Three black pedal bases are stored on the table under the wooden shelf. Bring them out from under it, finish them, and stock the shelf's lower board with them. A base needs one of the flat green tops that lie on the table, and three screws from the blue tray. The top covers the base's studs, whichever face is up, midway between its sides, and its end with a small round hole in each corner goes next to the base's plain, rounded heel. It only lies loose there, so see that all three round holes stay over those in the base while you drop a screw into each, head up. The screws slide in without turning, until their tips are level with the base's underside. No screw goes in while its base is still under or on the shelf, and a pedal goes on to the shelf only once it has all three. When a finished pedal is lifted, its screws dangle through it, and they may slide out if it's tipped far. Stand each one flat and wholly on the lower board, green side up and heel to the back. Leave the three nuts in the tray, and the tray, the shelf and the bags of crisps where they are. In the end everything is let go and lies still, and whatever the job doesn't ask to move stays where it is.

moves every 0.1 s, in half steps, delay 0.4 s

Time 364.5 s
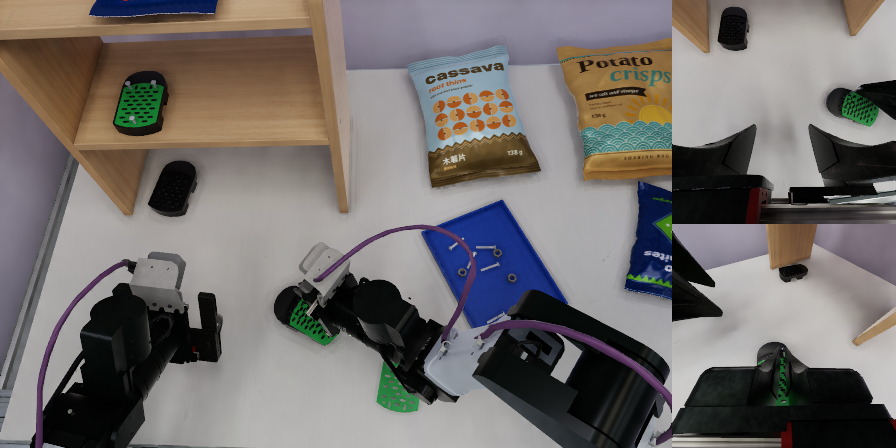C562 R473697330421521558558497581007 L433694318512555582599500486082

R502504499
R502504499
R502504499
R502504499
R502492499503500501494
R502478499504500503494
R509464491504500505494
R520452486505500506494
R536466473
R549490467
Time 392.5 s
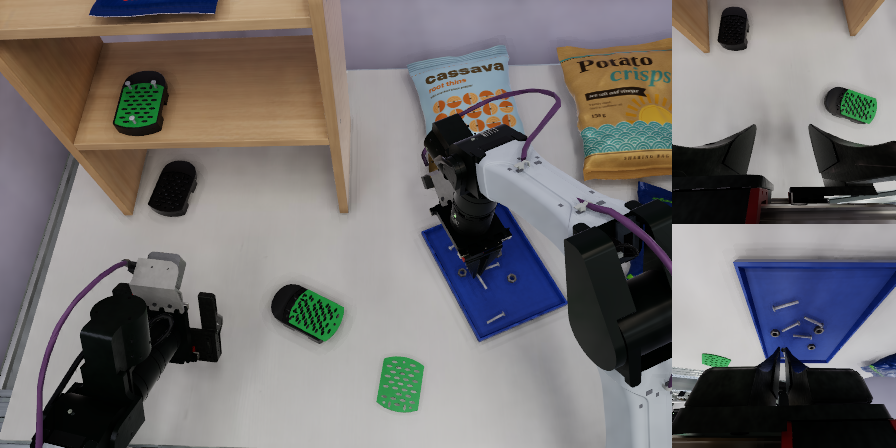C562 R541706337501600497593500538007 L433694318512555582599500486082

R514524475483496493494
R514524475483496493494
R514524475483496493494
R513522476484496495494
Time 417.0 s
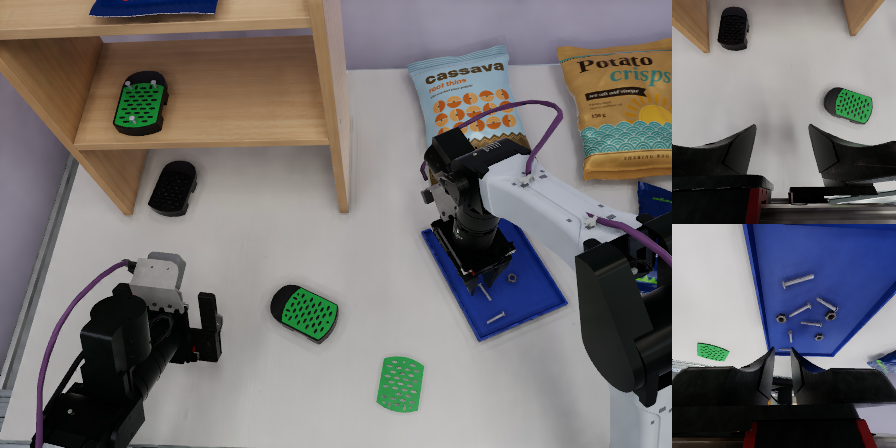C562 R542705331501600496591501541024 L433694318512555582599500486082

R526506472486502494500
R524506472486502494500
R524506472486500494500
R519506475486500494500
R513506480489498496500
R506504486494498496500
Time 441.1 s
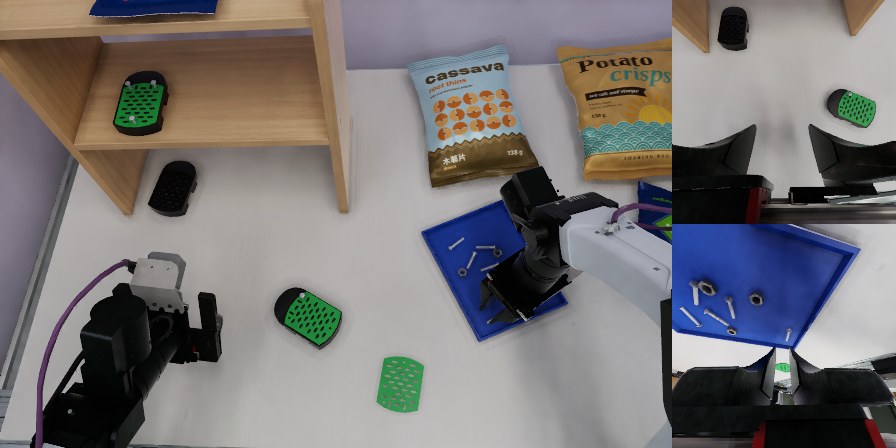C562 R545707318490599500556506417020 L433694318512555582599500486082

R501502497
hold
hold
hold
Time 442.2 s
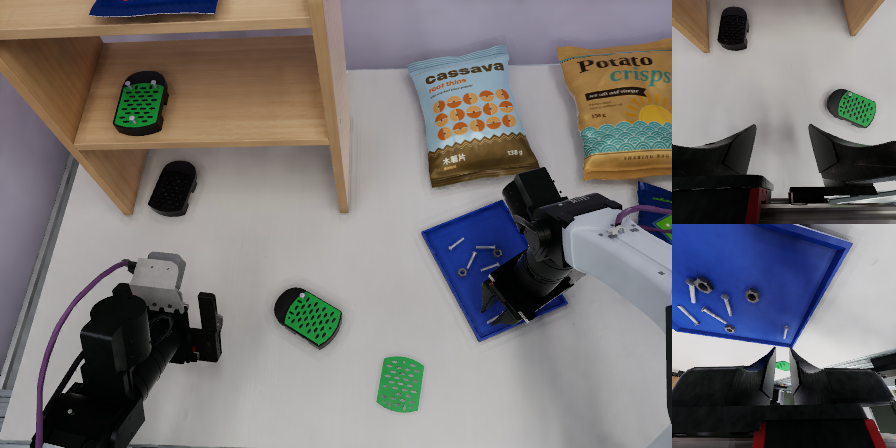C562 R546706317489599500554505416020 L433694318512555582599500486082

R512518512495506498500
R509512513
R505512515497504499500
R503516514496502500500
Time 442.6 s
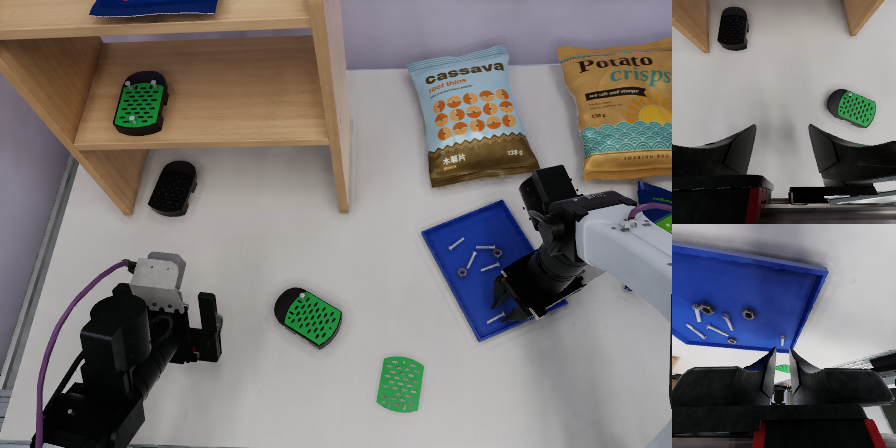C562 R550707318490599498549503413020 L433694318512555582599500486082

R503516514
R501510515
R499504516
R499502516
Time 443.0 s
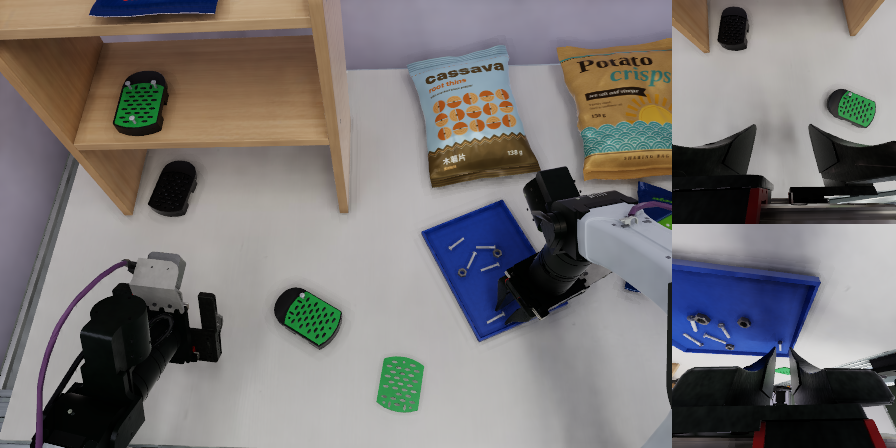C562 R551709318490599495547501412020 L433694318512555582599500486082

R499502516
R499502516
R500502513
R499502507
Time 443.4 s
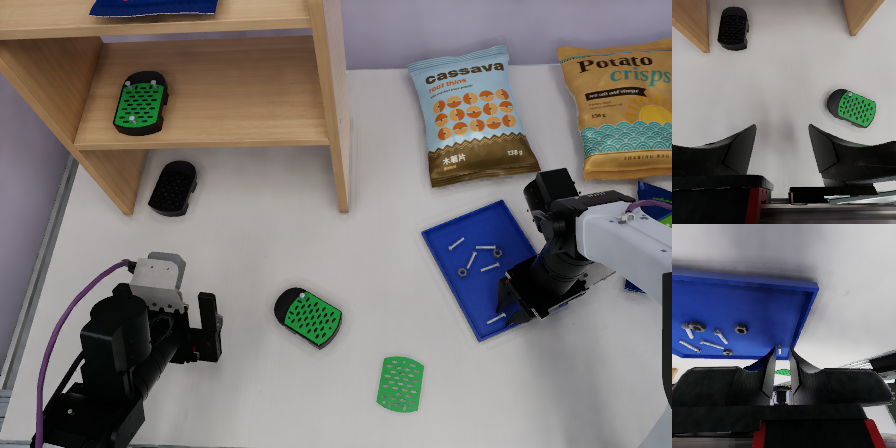C562 R552710318490599493547499412020 L433694318512555582599500486082

hold
hold
hold
R500508500499500498500
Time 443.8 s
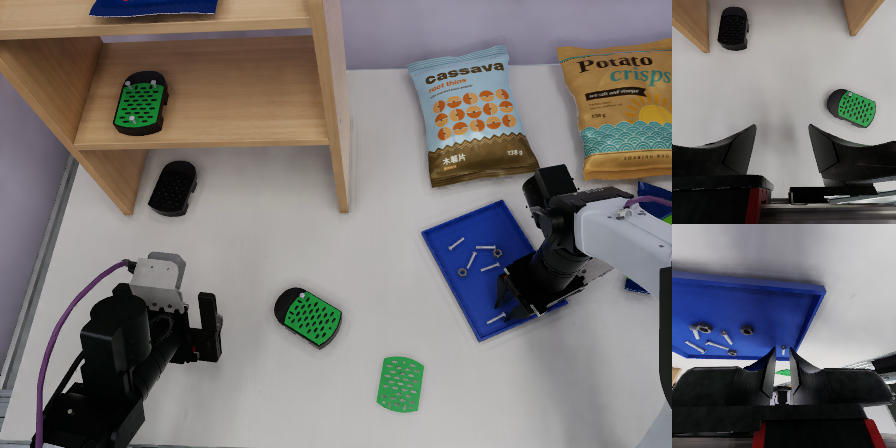C562 R551710320490599494547499411020 L433694318512555582599500486082

R500514500496500500500
R500514500
R499508503
R500506500499498498480
R500506500499498498480
R502506499499498498488
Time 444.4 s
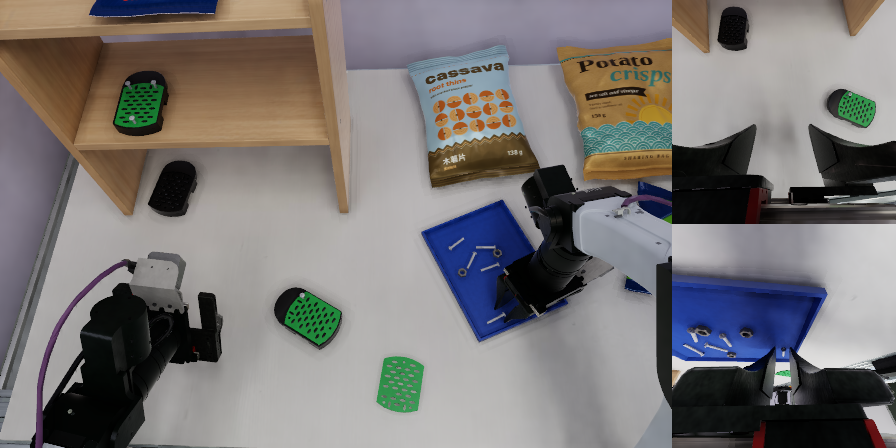C562 R551711320490599492546498411020 L433694318512555582599500486082

R504506498499500498494
R502506499499500498494
R501506497499500498494
R501492497506500499494
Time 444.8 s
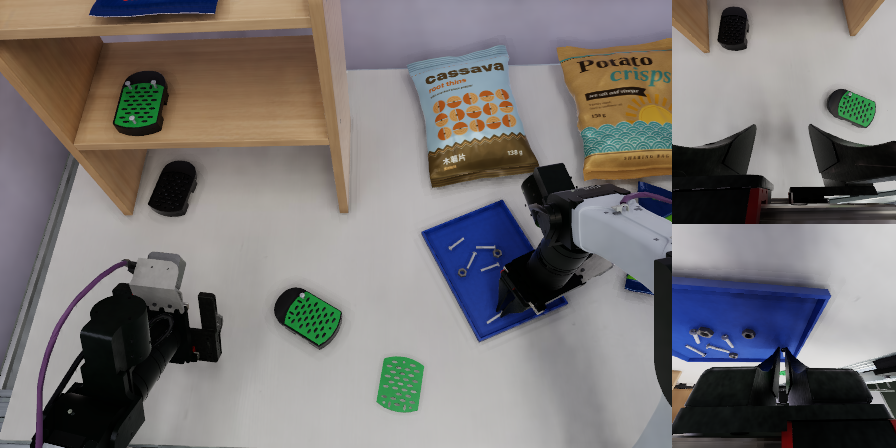C562 R551711320489599492546498411006 L433694318512555582599500486082

R504476498513500500494
R504452498521500503494
R504428498530500503494
R485420501536488496494
R467424501537474489494
R453450494528464480494
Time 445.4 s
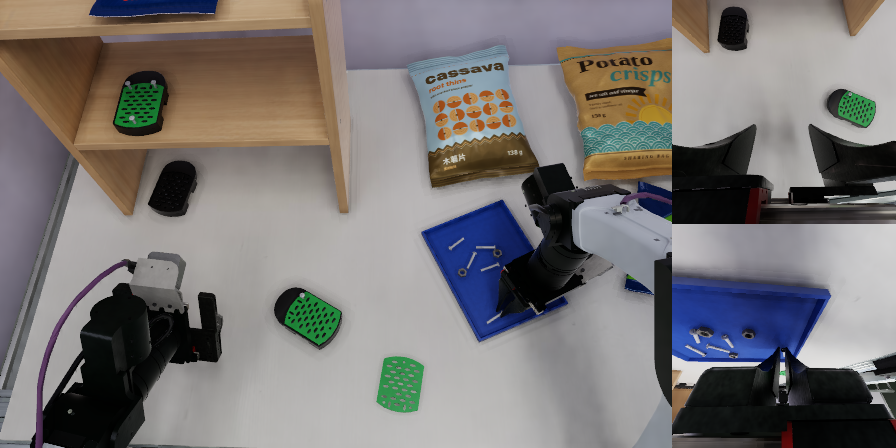C562 R551711320489599493546499411006 L433694318512555582599500486082

R443470488521456474494
R447474492522456472494
R450470502526456472494
R449468505528456471494
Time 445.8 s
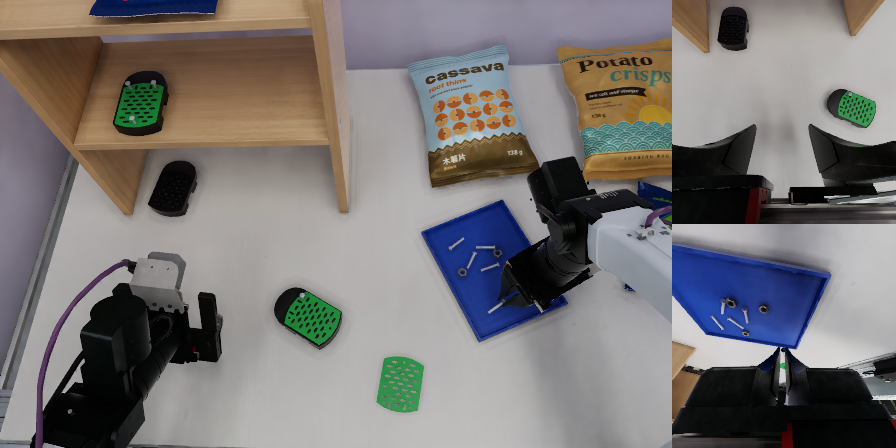C562 R549701321491599509551512415006 L433694318512555582599500486082

R450468507531456472494
R449468509533454473494
R449470509534454474494
R447468515538454477494
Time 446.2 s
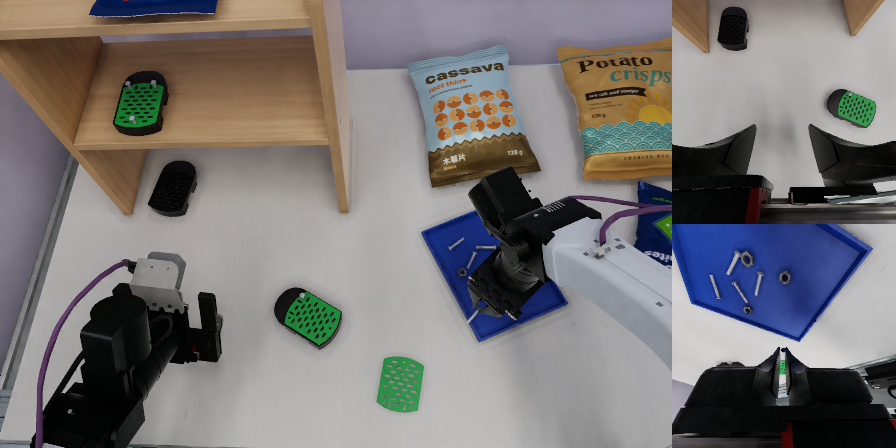C562 R540700319500599516571511430006 L433694318512555582599500486082

R443464519539454481494
R439460521543456483494
R437456522545456487494
R435454521546454489494
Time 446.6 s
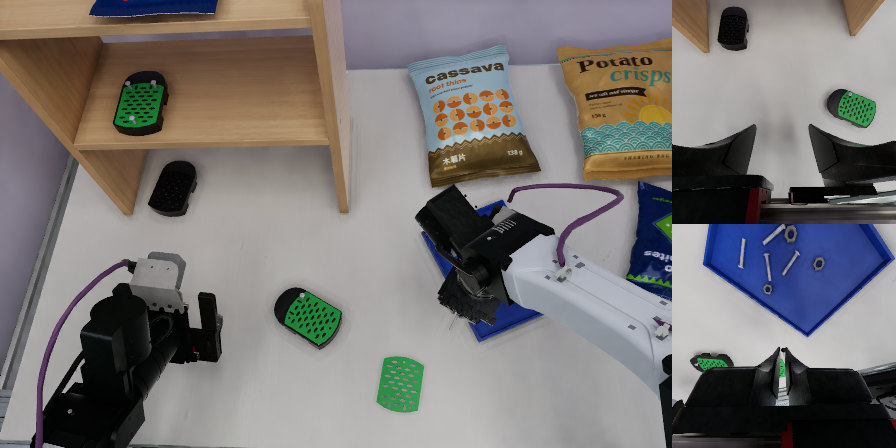C562 R532698317508596528586508450007 L433694318512555582599500486082

R433452522547454492494
R434450519548454494494
R435450517547454497494
R437448513548454499494
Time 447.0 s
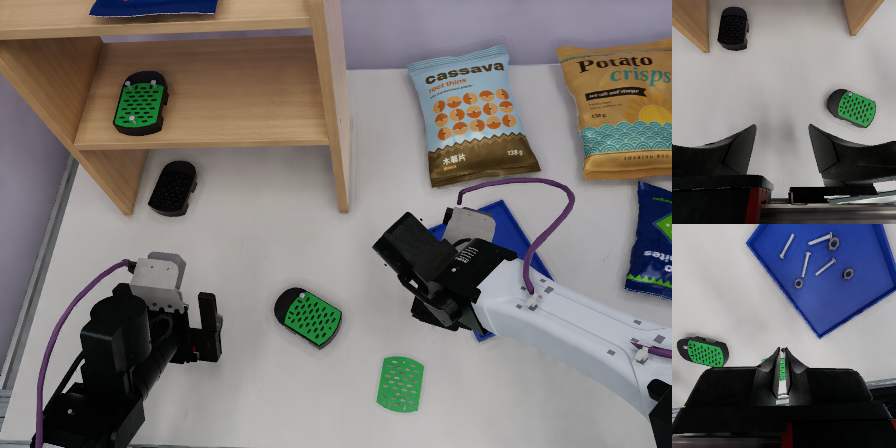C562 R524697318507590543596505472007 L433694318512555582599500486082

R435442512548454503494
R430438512550454507494
R426436512550454511494
R423434511552454515494
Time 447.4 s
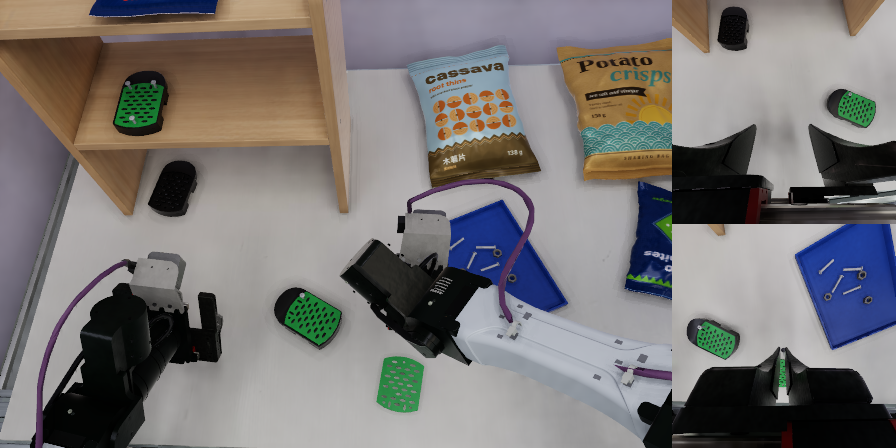C562 R515695319499582558600504496007 L433694318512555582599500486082

R423432511551454517494
R420426510551454522494
R416420510550454525494
R411418506548452530494
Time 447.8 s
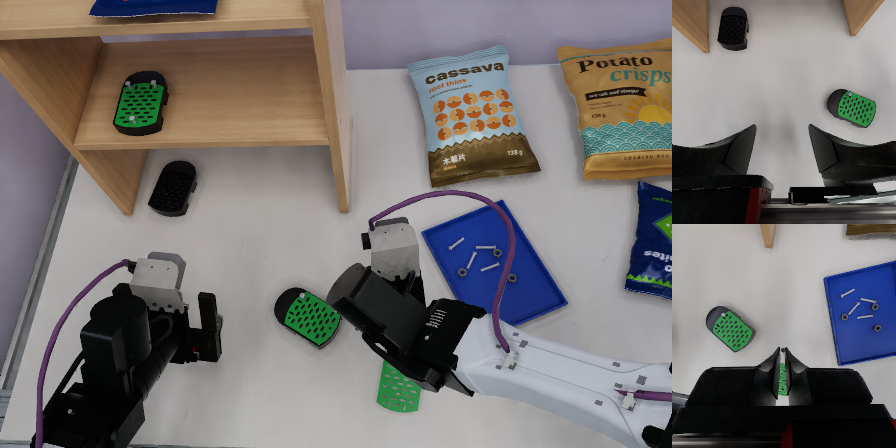C562 R506693319485571569598502520007 L433694318512555582599500486082

R406416499545448533494
R403420494544446536494
R403424492543444537494
R403436488541444538494
